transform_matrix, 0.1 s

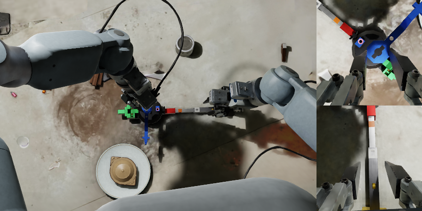R 325 -166 50, 5 53 -85, 99 -10 0, 35. L 344 25 113, -29 -20 -94, -57 82 0, 31. Camera 117 19 1204, 20 -3 -98, -14 -99 0
right matrix: 0.090 0.995 0.053 0.325 0.844 -0.104 0.526 -0.166 0.529 -0.003 -0.849 0.050; gripper: 0.035
left matrix: -0.767 -0.573 -0.289 0.344 -0.537 0.820 -0.200 0.025 0.351 0.001 -0.936 0.113; gripper: 0.031

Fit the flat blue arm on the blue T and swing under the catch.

right matrix: 0.089 0.995 0.053 0.325 0.844 -0.104 0.527 -0.166 0.530 -0.002 -0.848 0.050; gripper: 0.034
left matrix: -0.736 -0.622 -0.268 0.348 -0.582 0.783 -0.219 0.017 0.346 -0.005 -0.938 0.101; gripper: 0.000
